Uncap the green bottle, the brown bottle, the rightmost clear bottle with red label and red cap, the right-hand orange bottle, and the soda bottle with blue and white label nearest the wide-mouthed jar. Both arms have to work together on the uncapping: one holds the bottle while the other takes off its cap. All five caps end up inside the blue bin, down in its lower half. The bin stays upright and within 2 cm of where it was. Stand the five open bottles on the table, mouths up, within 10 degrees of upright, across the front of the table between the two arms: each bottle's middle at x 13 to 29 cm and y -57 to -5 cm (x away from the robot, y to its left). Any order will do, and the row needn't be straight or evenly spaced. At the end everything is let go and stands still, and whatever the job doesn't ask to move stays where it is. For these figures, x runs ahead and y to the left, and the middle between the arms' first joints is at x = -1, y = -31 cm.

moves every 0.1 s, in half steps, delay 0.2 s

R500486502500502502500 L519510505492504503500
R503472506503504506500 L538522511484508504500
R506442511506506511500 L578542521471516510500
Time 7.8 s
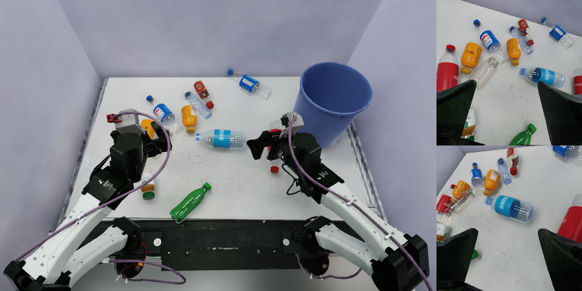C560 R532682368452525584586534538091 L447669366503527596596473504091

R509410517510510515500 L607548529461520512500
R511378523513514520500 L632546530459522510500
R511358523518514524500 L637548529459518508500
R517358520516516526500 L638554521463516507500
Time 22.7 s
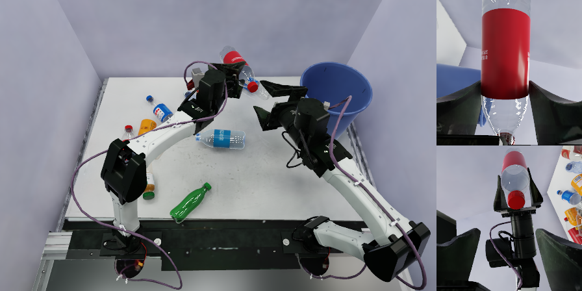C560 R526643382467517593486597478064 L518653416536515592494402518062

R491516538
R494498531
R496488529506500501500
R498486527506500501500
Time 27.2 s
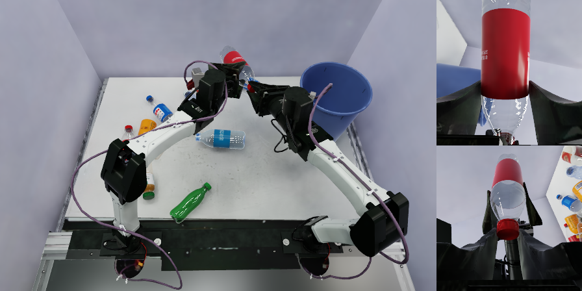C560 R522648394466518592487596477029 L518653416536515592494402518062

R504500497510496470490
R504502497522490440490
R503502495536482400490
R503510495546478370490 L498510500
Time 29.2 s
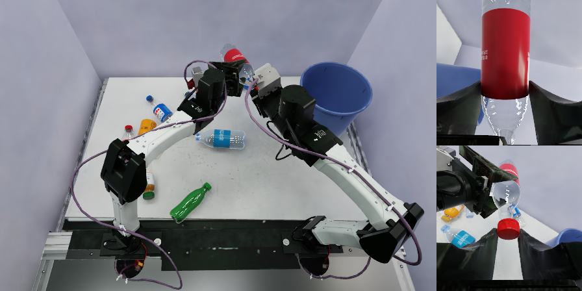C560 R528640384464512592585463538029 L519651416537512592491402517062

R496552501491502491490 L498516498497500507490
R496546501491502493490 L498516500497500507490
R496546501491502493490 L498516500497500507490
R496544501491502495490 L498516498497500507490
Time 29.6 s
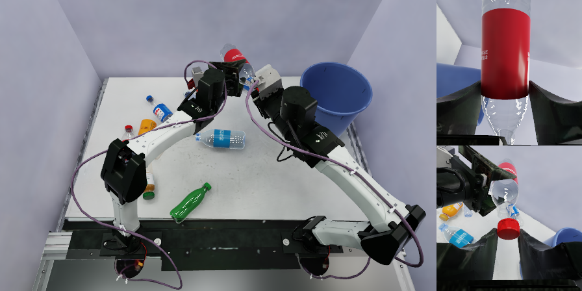C560 R529641384464513592584462538029 L519651416537512592491402517062

R496544501491502495490 L498516498497500507490
R496544501491502495490 L498516500497500507490
R496544501491502495490 L498516500497500507490
R496544501491502495490 L498516500497500507490
R494544501491502495490 L498516500497500507490
R496538501493502495490 L498516498497500507490
R494522501 L498516498497500507490
R496512501 L498516500497500507490
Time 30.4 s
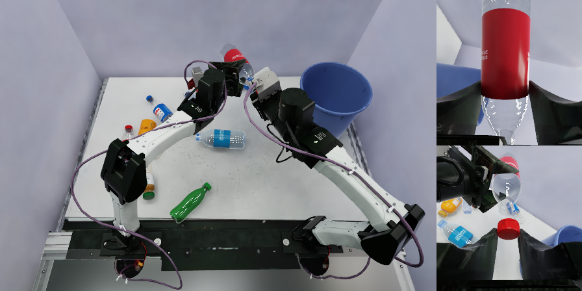C560 R529645384465516592583461539029 L519651416537512592491402517062

R494512501 L498514500
R494512501 L498512500
R494512501 L500512500
R494512501 L500510498
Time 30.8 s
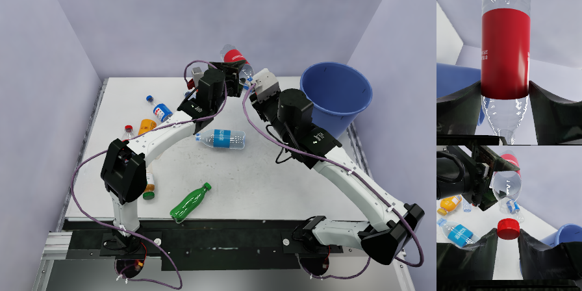C560 R529645384465516592584461538029 L519651416537513592492402517062

R494512501 L500510500
R494510501 L500510500
R496506503 L500510500
R498504502 L500510500
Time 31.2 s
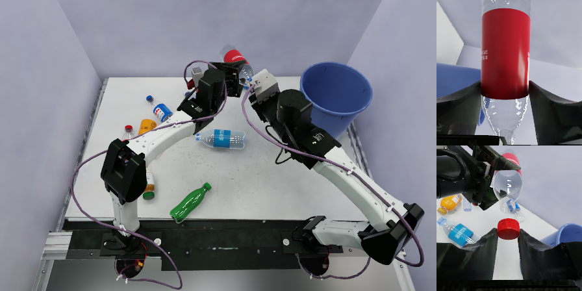C560 R528646384465517592583460539029 L519651416537513592492402517062

L500510498
L500510500
L500508500
L500506500
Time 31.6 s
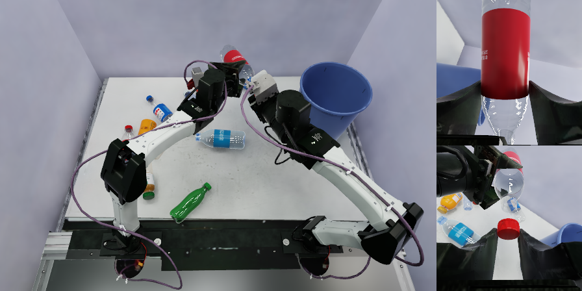C560 R528647384465518592583460539029 L519652416537514592493402518062

L500506500
R515500504495502497490 L490506497496500503490
R531502504489506492490 L477504495493500505490
R565506517475512481490 L455506484485504510490
R591504527465516471490 L435502471478508513490
R611494541457520468490 L426500452474514514490
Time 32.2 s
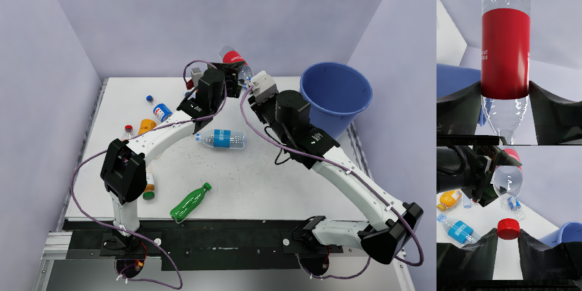C560 R531649384468523592582459539029 L516654417536517592495402520062

R615502542449518467490 L428508438470520514490
R621514541441518470490 L435536427462524514490
R631524538437518473490 L442570421454528515490
R642534534439518483490 L444598417449528513490
